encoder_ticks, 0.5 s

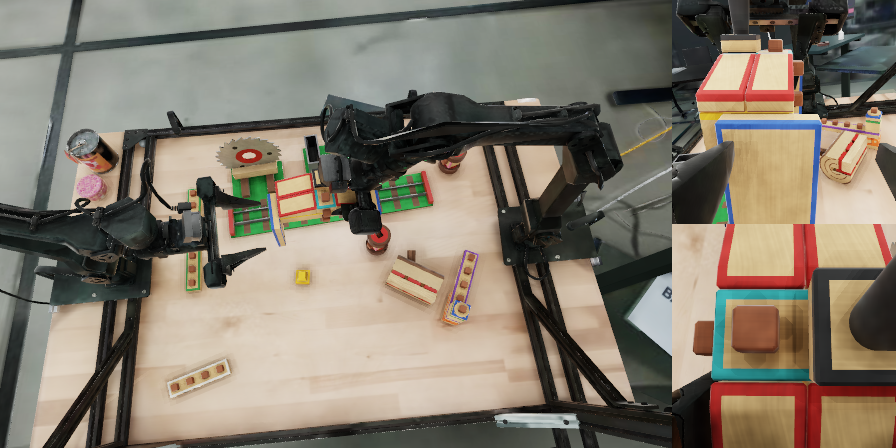R joints -3 100 105 -62 3 -10, 35 -28 269, 7 54 -84, 99 7 13, 63. L joints -7 56 25 26 -13 8, -12 111 260, 8 -99 -8, -99 -7 -15, 76. Camera -261 -15 890, 36 -2 -93, -9 -100 -2
2011,3186,3241,1346,2081,1937,63,1971,2685,2330,2342,1905,2138,76

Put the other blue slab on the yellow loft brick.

1743,3212,3261,1297,1917,1723,23,1939,2579,2300,2265,1859,2132,76
